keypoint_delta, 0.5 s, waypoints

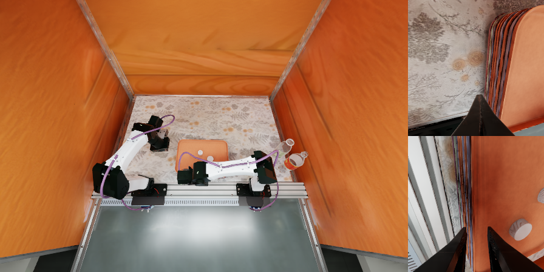R 5 825 241, 4 93 37, 1 -37 93, 24. L -202 807 376, 28 96 5, 96 -28 2, 0. Camera 944, 1 86 50, 100 -2 0

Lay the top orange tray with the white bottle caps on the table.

R498511501494498504495501496
